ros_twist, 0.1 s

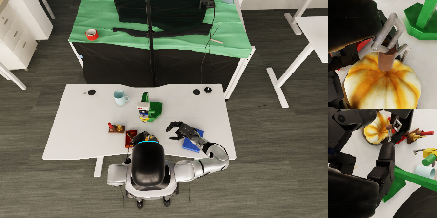R 243 -93 181, -27 89 -37, 96 28 0, 36, tips 2 60 132, 0 105 127, -44 44 62. L 256 24 28, 3 -44 -90, -100 -7 0, 84, tips 8 -28 132, 9 -127 135, -33 -36 59. Camera -162 -46 1157, 50 -2 -86, -5 -100 0

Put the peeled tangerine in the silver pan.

right_twist: {linear: {x: 0.022, y: 0.079, z: -0.068}, angular: {x: -0.12, y: -0.03, z: -0.50}}
right_gripper: {position: 0.041}
right_thumb: {thumb_x: 0.000, thumb_y: 0.000, thumb_z: 0.000}
right_index: {index_x: 0.000, index_y: 0.000, index_z: 0.000}
right_middle: {middle_x: 0.000, middle_y: 0.000, middle_z: 0.000}
left_twist: {linear: {x: -0.001, y: 0.040, z: 0.068}, angular: {x: 0.00, y: 0.00, z: 0.00}}
left_gripper: {position: 0.098}
left_thumb: {thumb_x: -0.006, thumb_y: 0.020, thumb_z: -0.003}
left_index: {index_x: -0.005, index_y: -0.021, index_z: -0.003}
left_middle: {middle_x: 0.000, middle_y: 0.000, middle_z: 0.000}
